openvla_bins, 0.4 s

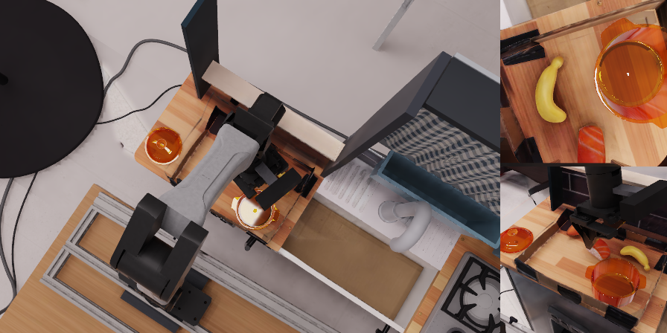R -10 -13 932, 15 34 93, -78 62 -10, 53. Camera 953, 1 -15 -99

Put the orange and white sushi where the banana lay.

127 129 132 128 128 128 180
